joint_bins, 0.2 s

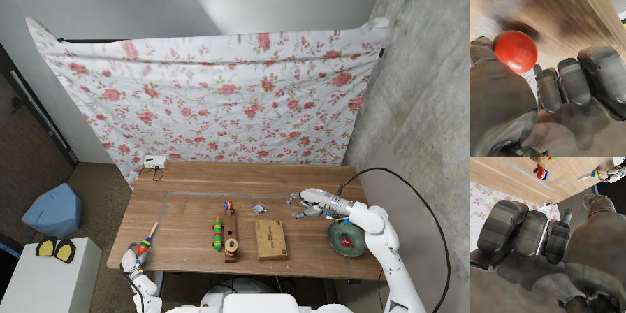R joints -62 -62 38 -134 27 -11 57, 386 -161 470, -9 58 -81, -97 -23 -6, 24, tips -56 -145 233, -53 -176 233, -29 -144 135, -8 -146 131, 11 -151 124. L joints 89 13 -22 -109 26 22 11, 410 541 29, 60 -13 -79, 22 98 0, 71, tips -78 126 224, -78 210 224, -32 151 125, -12 153 123, 9 160 116. Camera -103 62 1332, 67 0 -75, 0 -100 0

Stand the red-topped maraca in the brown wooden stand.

128 128 128 128 128 128 128 67 128 128 128 128 128 128 128 128 128 128 128 128 128 128 128 127 127 129 129 128 128 129 89 131 135 128 131 122 129 128 128 128 128 128 128 128 128 128
